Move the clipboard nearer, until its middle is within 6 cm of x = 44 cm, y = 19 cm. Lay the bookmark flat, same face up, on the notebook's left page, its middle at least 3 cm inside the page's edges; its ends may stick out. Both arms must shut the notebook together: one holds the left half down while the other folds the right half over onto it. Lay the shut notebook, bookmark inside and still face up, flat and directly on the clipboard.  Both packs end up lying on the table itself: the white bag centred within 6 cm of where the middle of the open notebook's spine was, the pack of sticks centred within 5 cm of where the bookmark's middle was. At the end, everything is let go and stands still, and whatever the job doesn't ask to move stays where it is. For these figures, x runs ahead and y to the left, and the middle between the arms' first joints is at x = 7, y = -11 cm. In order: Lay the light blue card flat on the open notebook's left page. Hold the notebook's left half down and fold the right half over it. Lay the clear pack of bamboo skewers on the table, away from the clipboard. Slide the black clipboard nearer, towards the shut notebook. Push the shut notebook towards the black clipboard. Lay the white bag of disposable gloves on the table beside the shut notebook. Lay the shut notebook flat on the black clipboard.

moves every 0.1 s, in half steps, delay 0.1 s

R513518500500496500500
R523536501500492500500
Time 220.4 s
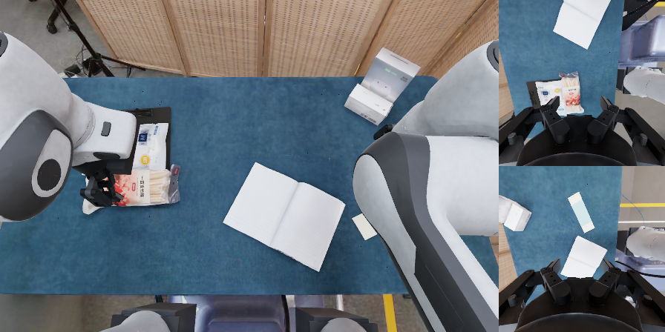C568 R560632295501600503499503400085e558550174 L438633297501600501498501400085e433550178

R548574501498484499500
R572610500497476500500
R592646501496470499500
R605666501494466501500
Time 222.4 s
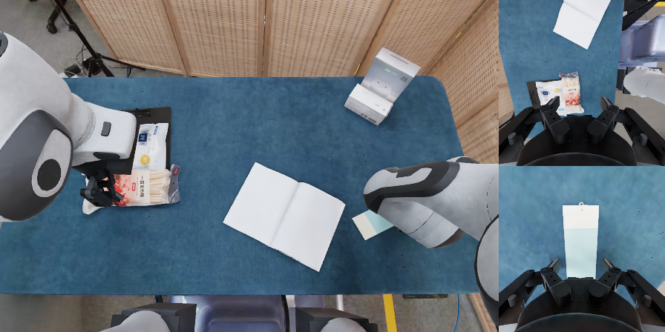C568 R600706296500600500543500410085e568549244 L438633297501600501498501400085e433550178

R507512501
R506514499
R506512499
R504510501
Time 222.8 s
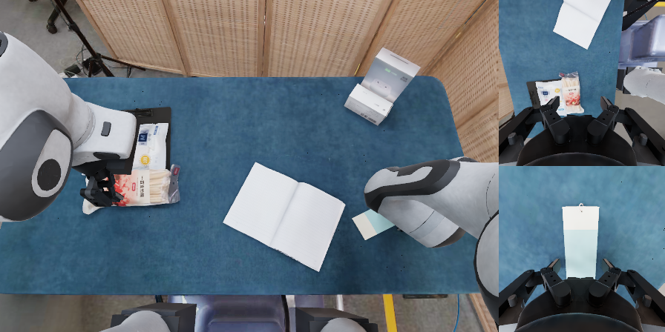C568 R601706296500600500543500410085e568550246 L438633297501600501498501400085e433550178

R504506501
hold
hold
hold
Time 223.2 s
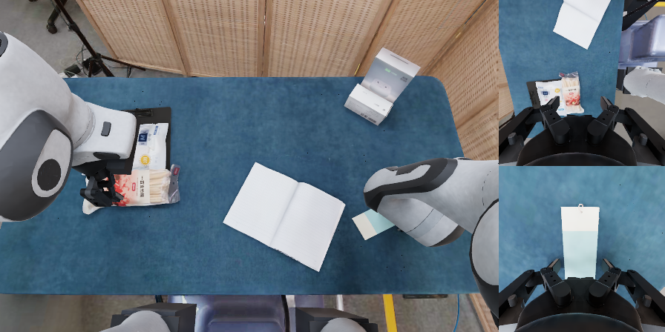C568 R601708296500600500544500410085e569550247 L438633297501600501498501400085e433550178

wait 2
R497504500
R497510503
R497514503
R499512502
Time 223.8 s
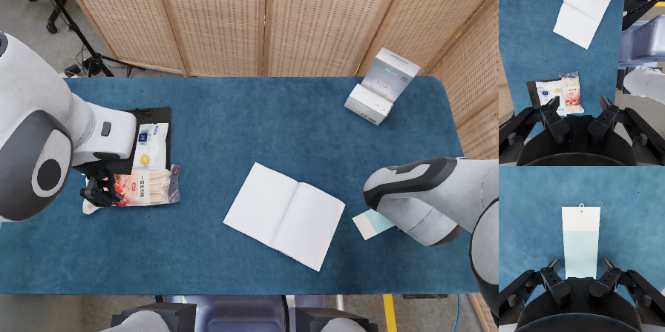C568 R601708297500600500544500410085e569551247 L438633297501600501498501400085e433550178

R502510501
R503506500
hold
hold
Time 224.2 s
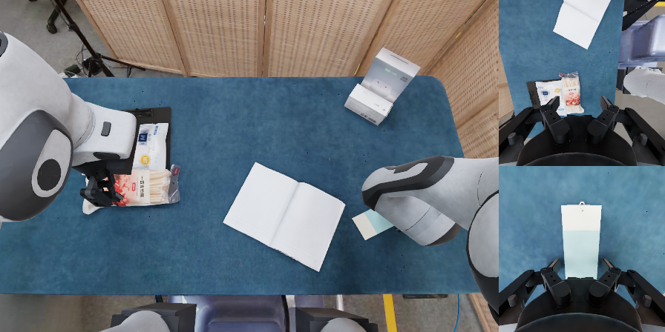C568 R601709297500600500544500410085e569551249 L438633297501600501498501400085e433550178

hold
R502500501
R500498500
R500498500500502500460
R500496500500502500460
R500498500500502500460
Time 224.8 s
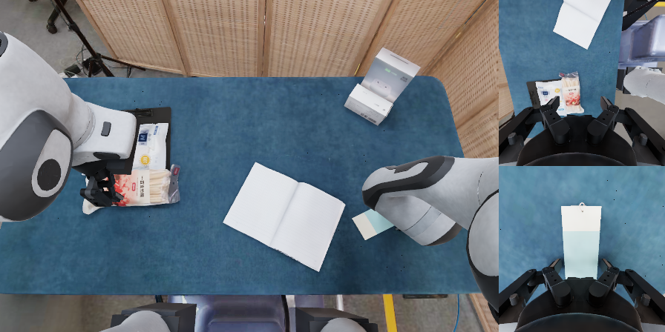C568 R601708297500600501544501410072e569551248 L438633297501600501498501400085e433550178

R499496494498502499469
R500500500500500500475
R500500500500500500475
R500498500500500500475
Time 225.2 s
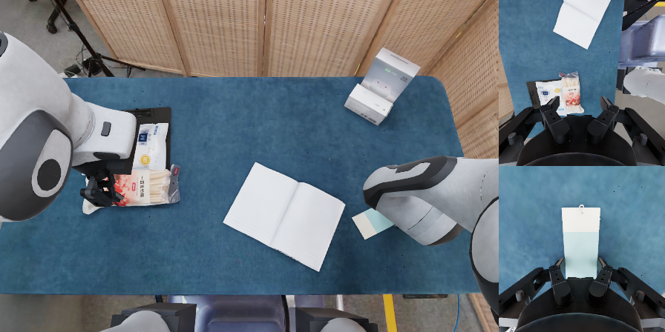C568 R601708298500600502544501410065e569550247 L438633297501600501498501400085e433550178

hold
R500490500
R500480500
R500466500
R498452499
R488432498
R477416497
R451422493499500504490
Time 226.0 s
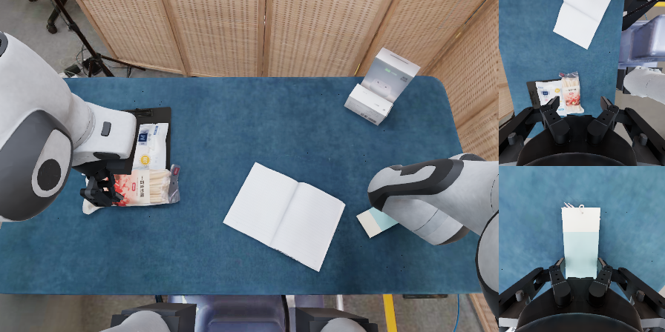C568 R604704299502600502545501411065e568549244 L438633297501600501498501400085e433550178

R428434490
R392456486499490504490
R368472484497484503490
R342484484496476505490
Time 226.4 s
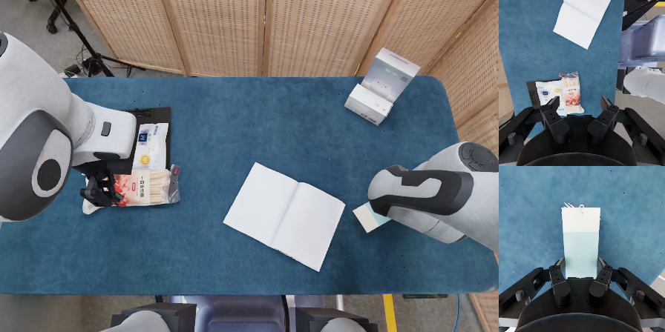C568 R594696302502600503550502413065e566545235 L438633297501600501498501400085e433550178

R330488486495472503490
R327488487496470502490
R328486488497470500490
R334486487497470500490
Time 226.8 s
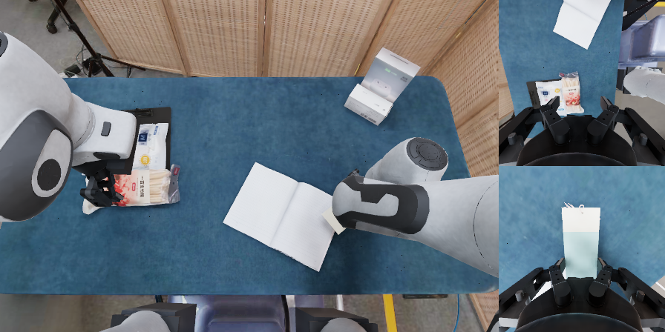C568 R572696303500600502562502422065e562544233 L438633297501600501498501400085e433550178

R338486488497470500490
R341486488497470500490
R343486492497470497490
R342488497497472497490
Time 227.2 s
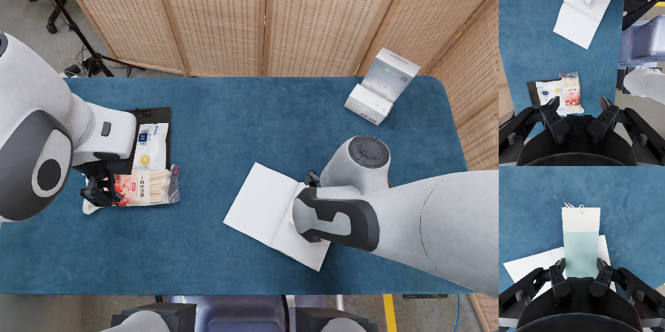C568 R543695303499600503577502437065e555544232 L438633297501600501498501400085e433550178

R344490501494472498490
R355496502494472498490
R368502503494474495490
R397512503494482495490
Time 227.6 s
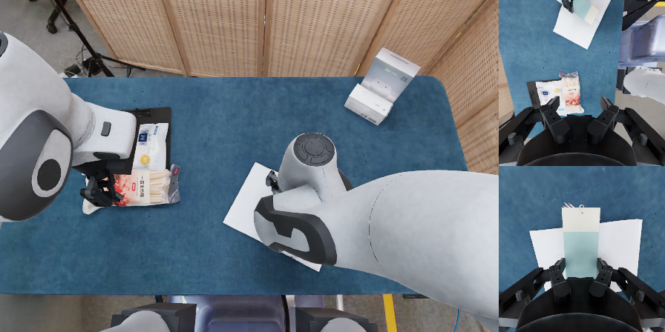C568 R519693304498600503587503451065e550545234 L438633297501600501498501400085e433550178

R421522502494488495490
R456542500494496495490
R482556500495500493490
R497556500497502495490
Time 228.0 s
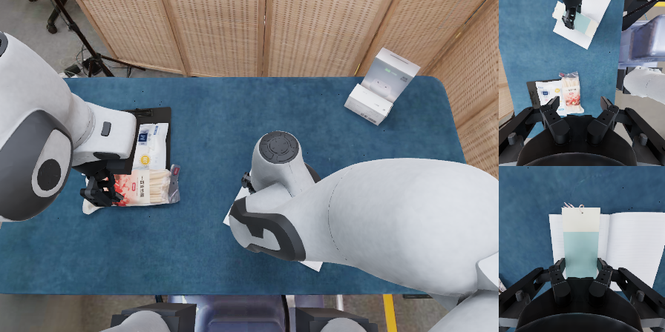C568 R509696304498600501590502457065e546547238 L438633297501600501498501400085e433550178

R500550500
R500540503
R502532504
R503518505
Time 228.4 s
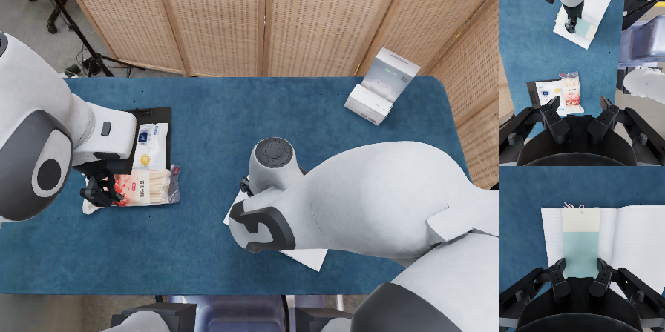C568 R509704304498600499590501457065e543550245 L438633297501600501498501400085e433550178

R503510505
R505504504
R505504504
R505504504
R505504504
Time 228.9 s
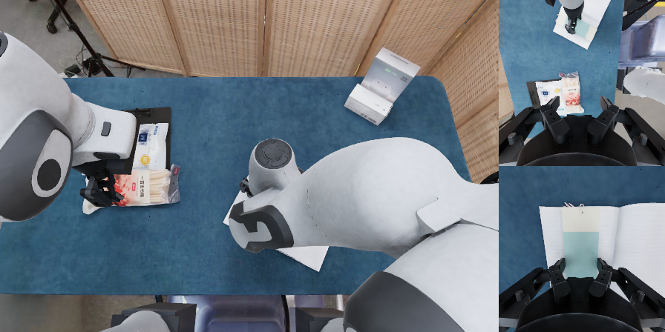C568 R509705304499600500590501457065e542551246 L438633297501600501498501400085e433550178

R503504503503502497515
R503502500501502498515
R501502498501502498515
R501500498500500500508
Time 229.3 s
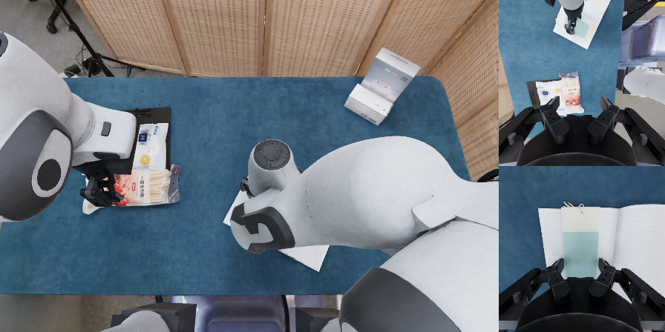C568 R509706304500600500590500456076e542552247 L438633297501600501498501400085e433550178

hold
R497496500
R497496500
R498496499
R498496499
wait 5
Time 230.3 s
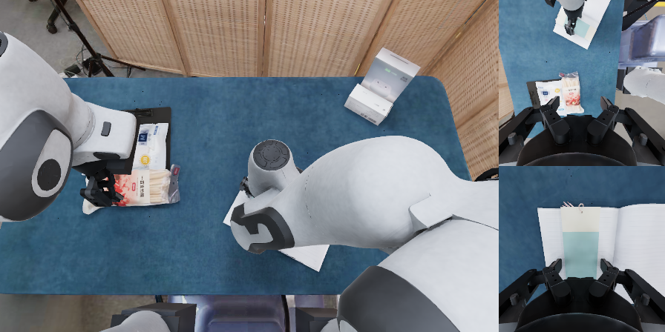C568 R509706304500600500590500456080e542552247 L438633297501600501498501400085e433550178

hold
R503496500
R503496500
R503480500 L513512503500502497460
R503462500 L525522508498502493460
R505442497498500499460 L547542513496506486460
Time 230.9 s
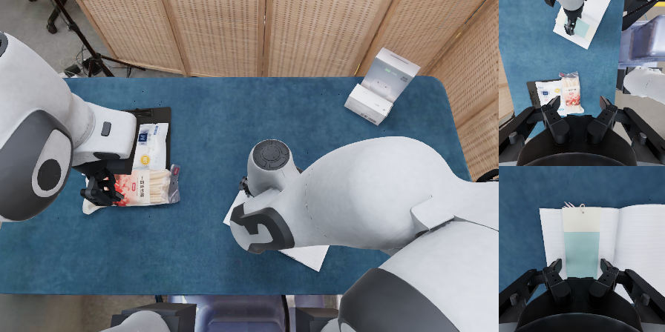C568 R508705305499600501590501456080e542551245 L438634297501600501497501400072e432549179

R510428490497500497460 L566560518495510478460
R513432487495500496460 L563562518495510478460
R528444479495500496460 L564568519493512474461
R542460468495500496460 L566570521493512471471
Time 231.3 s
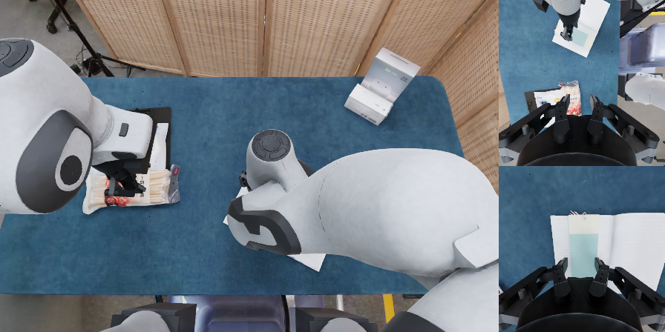C568 R508696306500600502590501456052e545548240 L446640299509600499494499400039e431547184

R552474462495500496460 L566568521493512471480
R568484452495500496463 L569570523493514468489
R582490448495500496472 L572572523493514468500
R586494446495500496482 L567568522493514468500
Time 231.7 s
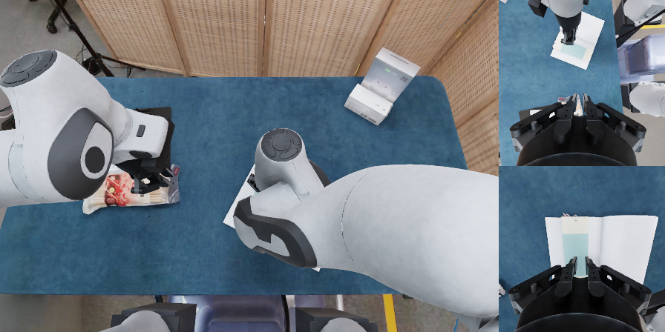C568 R514693303501600501590500456013e548545233 L456648301523597494487497401015e429544194

R593494444497500497491 L565566525493514471500
R596494444 L564564527493514471500
R596492444 L565562531494512472500
R573492456 L548548527497510479500
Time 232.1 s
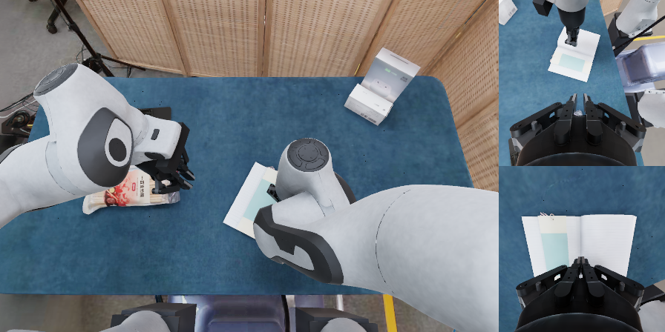C568 R529692296502600499589497455001e553543227 L467658303539591487479495402015e429542207

R573492456 L547550528497510479500
R575494456501498498499 L551552529495510478500
R586496452 L560558531494512472500
R572498460 L547550528495510481500
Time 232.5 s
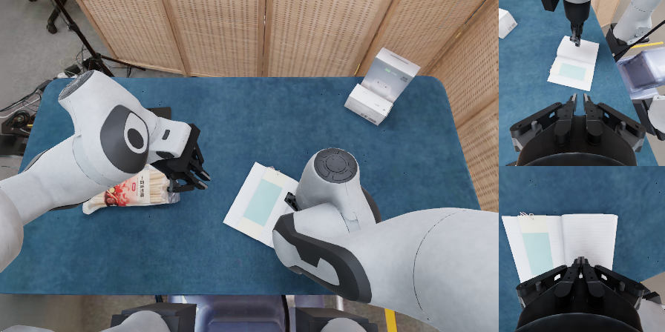C568 R539692290503600498589497455001e557542220 L475665305548586483474496404015e432542219

R574496457 L550554528494510479500
R577496457 L555556527493512476500
R584496452501498498499 L562560528493512471500
R579500454 L569566526490514468500
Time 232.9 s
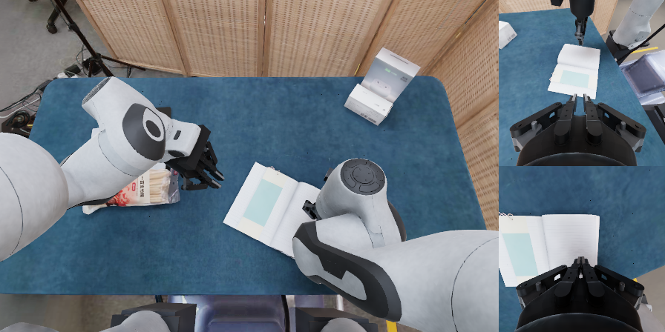C568 R549692286503600497589496455001e560542215 L481671307555581479470496405015e436543230

R563500464500498497499 L572570529490516465500
R544504466501500498499e619514463 L553554523492512475500
R527504468e629520464 L549550525494512479500
R515528469e586514509 L547552521493514474500
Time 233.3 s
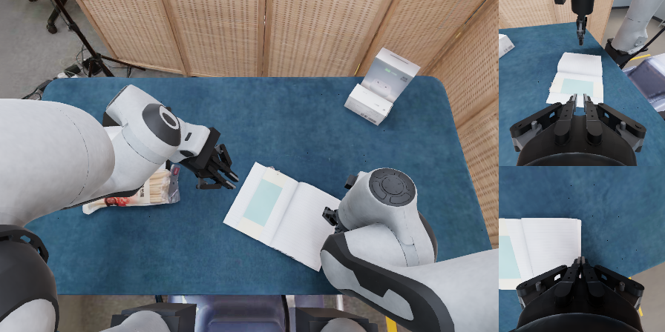C568 R560692283505600498590495456001e567542211 L490680310563572473464497407015e442548245

R510548469e539508553 L549558519493514468500
R503546474 L536552516493512474500
R500548484 L521558515493508476500
R501550493497502495499 L513554513495506481500
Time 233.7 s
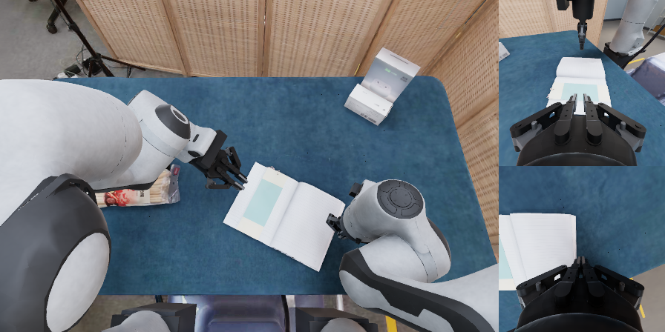C568 R561696279502600499590497456001e575543214 L495687311569564466457498410015e446554256

R502552494498502493499 L508548512497504482500
R505542494496502492499 L508532509497502485500
R509538495498502493499 L508526509497502487500
R510530498497502495499 L509522508498500490500
